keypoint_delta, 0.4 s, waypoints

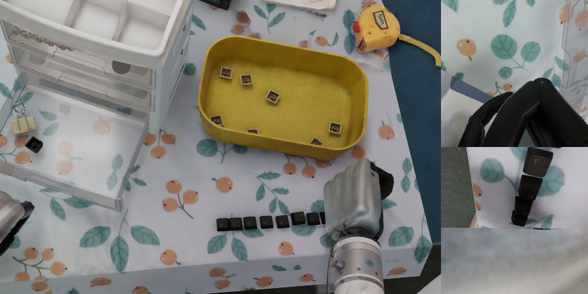R 318 852 300, 53 84 7, -28 10 95, 15, tips -10 99 110, -27 115 136, -27 80 81, -39 88 64, -56 85 55. L -174 833 244, 35 93 7, 52 -26 82, 0, tips 1 100 104, 23 107 136, 24 80 83, 37 88 66, 53 88 56. Camera 866, 10 90 41, 99 -11 0

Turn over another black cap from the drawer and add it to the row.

R489516497521483517531477503t500500501i500501500 L499500500501500498500500499t501500502i500500500
